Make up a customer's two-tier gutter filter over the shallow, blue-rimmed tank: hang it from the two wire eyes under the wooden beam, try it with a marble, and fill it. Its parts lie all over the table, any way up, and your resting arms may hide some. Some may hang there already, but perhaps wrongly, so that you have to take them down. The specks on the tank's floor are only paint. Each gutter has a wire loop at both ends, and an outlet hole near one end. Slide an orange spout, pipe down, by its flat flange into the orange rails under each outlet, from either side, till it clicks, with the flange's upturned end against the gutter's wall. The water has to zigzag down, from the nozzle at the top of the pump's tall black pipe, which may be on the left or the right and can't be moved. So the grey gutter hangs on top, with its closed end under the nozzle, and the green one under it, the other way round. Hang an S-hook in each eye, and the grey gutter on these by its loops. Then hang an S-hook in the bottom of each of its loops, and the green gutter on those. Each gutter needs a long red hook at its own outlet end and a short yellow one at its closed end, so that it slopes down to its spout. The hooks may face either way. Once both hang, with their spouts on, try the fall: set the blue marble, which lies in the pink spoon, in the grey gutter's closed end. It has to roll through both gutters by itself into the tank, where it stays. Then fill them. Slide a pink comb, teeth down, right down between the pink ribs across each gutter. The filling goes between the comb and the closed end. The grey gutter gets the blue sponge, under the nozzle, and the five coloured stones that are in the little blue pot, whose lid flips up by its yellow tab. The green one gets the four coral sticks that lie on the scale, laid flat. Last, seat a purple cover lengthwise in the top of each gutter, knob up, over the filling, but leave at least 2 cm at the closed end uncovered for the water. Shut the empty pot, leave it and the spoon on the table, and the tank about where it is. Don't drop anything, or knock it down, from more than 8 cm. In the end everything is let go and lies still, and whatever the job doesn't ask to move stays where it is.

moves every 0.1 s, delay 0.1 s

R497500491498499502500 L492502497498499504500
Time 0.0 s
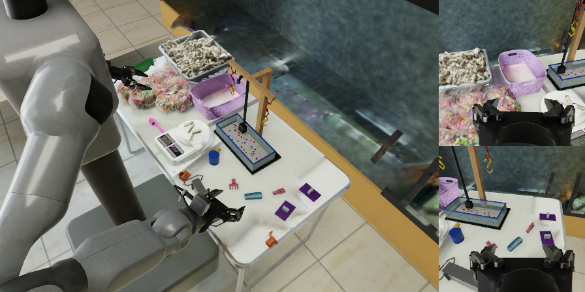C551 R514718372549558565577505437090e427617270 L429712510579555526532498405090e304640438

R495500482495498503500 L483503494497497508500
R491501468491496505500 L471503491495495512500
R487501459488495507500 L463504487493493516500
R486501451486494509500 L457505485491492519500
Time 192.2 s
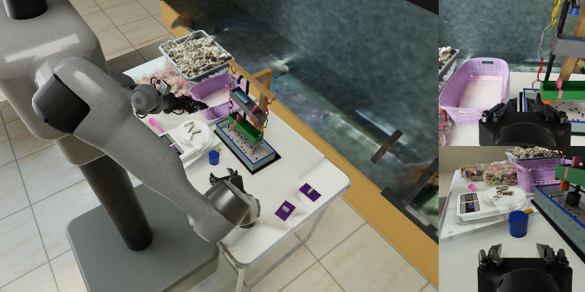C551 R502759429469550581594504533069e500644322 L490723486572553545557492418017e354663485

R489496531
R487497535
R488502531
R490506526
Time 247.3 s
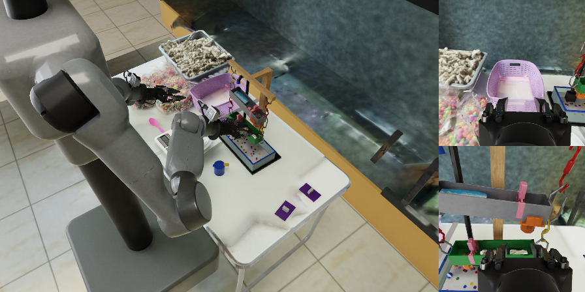C551 R531724453571552548558496419049e480665332 L462723505576545546556490418054e324650480

R460509507496476503516 L495497506
R461517513495471503505 L498499503
R465519515495470502500
R466518517495469501500
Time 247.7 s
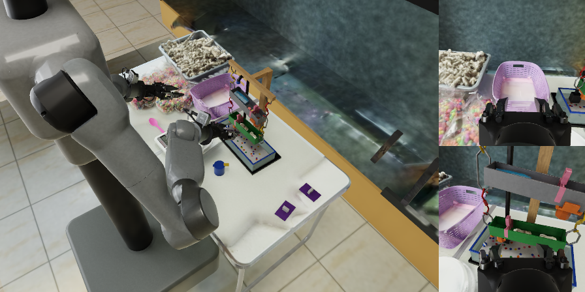C551 R513729458547558567583497444068e485659324 L460722508576545546556490417054e323647482

R467520517495469501500
R468520517495470501500
R468519518495470501500e528483521
R467518520495469502500e528485530
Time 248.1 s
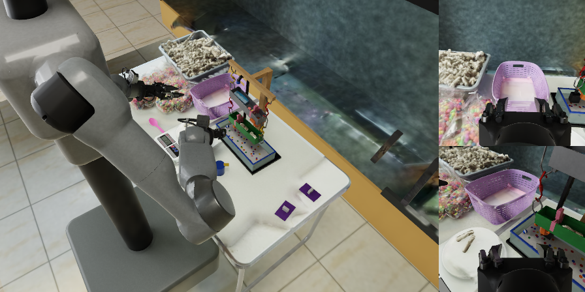C551 R495738465512564576599498487068e494653326 L460722508577545546555490417054e323647482

R469516522496470501500
R471515523496472501500
R473513520497475501500
R479509519498479501500
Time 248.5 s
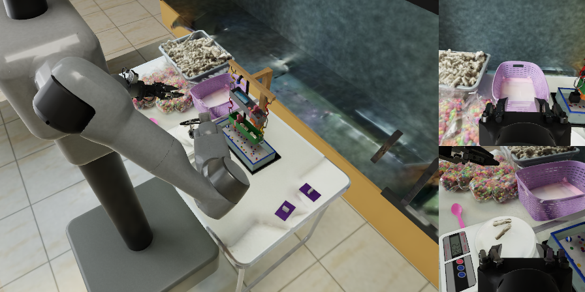C551 R481746472478569569596502528068e502649339 L460722508577545546555490417054e323647482

R486507514498485501500
R491505512499490500500
R496501508500495500500
R499499504
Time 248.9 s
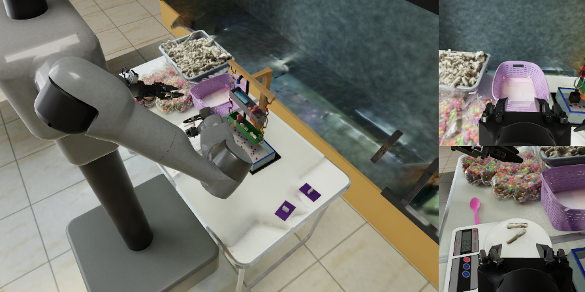C551 R474749477464570562588505546068e504648350 L460722508577545546555490417054e323647482

R502498502
R502498501
R502498502
R502498502
R502498502
R501497501
R501497501
R501498501
R502499501
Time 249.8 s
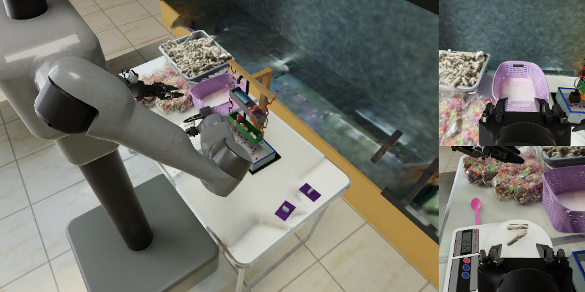C551 R474749477463570561588505547068e504648351 L460722508577545546555490417054e323647482

R502499501
R501499501
R501498501
R501498501
R501498501
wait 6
R496502509500498500500
R491503517500497499500
R486505527501495499500
R483507529501495500500
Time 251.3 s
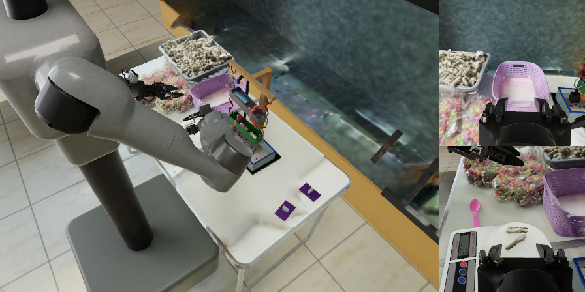C551 R472749481462570560587504550068e503649356 L460722508577545546555490417054e323647482

R487512525500497500500
R488514519
R491513512
R491511507
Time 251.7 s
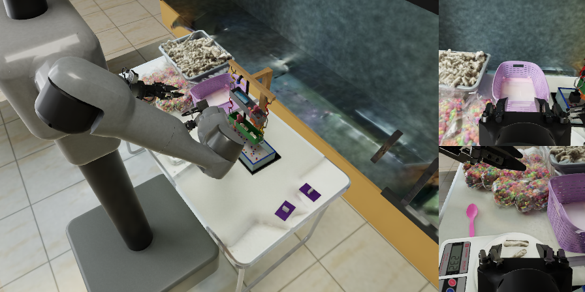C551 R469753490460570560585504552068e500651365 L460722508577545546555490417054e323647482

R494507503500499500494
R496504501500499500494
R498503499500500500488
R498503499500500500488
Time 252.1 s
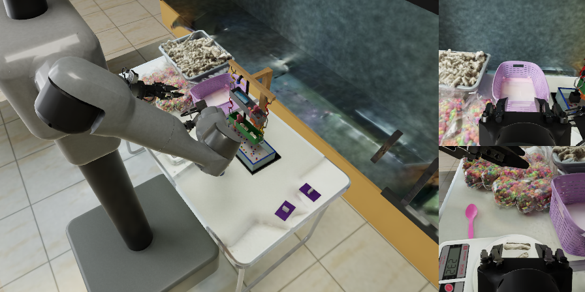C551 R467755492460570559585504553062e499652368 L460722508577545546555490417054e323647482

R498503499500500500488
R498502498500500500488
R498502498500500500488
R498502499500500500488
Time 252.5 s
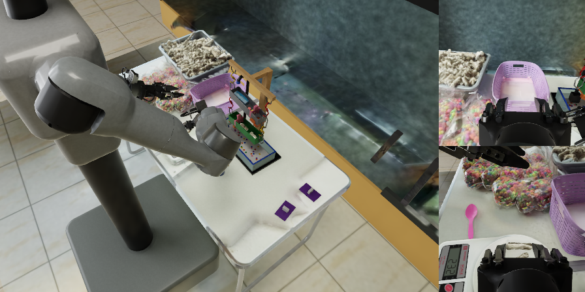C551 R467755492460569560585504553052e499652368 L460722508577545546555490417054e323647482

R499502499499500499494
R499502499499500499494
R499502499500500500494
R499502499500500500504
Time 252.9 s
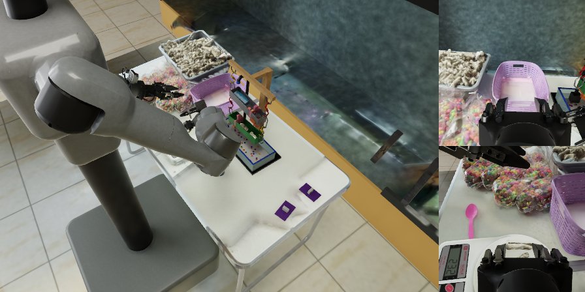C551 R467755492460570560585504553051e499652368 L460722508577545546555490417054e323647482

R499503499
R499503498
R499503498
R498502498
R498502498
R499503498
R500503498
R499503498
R499503498
R499503498
R499503498
R499503498
R499503498
R500502499
R500502499
R500502499
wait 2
R500492499
R499481499
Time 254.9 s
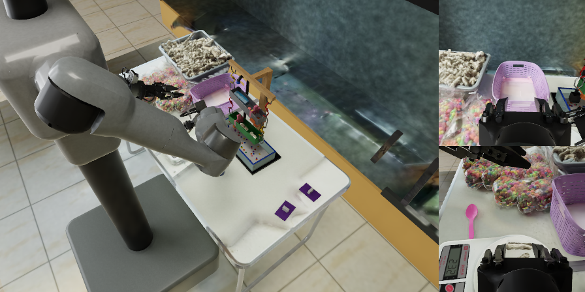C551 R466755492460570559585504553051e499652367 L460722508577545546555490417054e323647482

R508467497500504500500
R518457496501509499500
R533459487503518498500
R541464480504525498500
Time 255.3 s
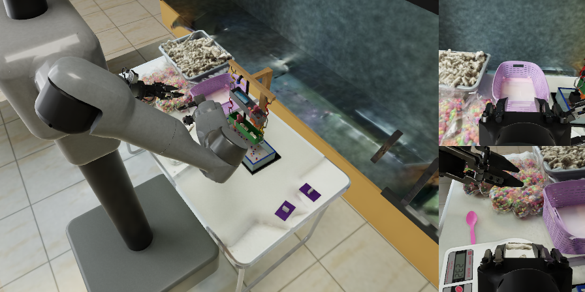C551 R471743490467570563590502544051e502650359 L460722508577545546555490417054e323647482

R543471472503528499500
R541471472503528500500
R542473473503528499500e492500461
R544476473503529499500e491500468
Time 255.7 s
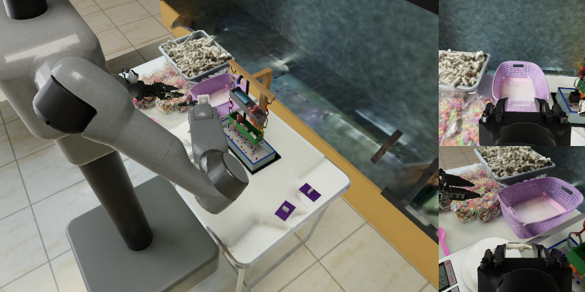C551 R489731480497568574600498506051e501651340 L460722508577545546555490417054e323647482

R544482473503529499500
R544486474504530498500
R543493473503530499500
R541498474503530500500e483515498
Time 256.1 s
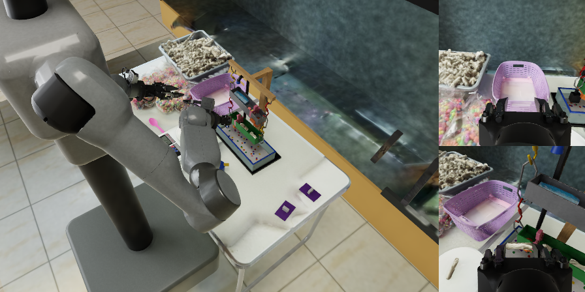C551 R507725470528564571595495468051e496653331 L460722508577545546555490417054e323647482

R540500478504528499500e484516505
R538503480504526498500
R532504482503523499500
R526504486502519500500
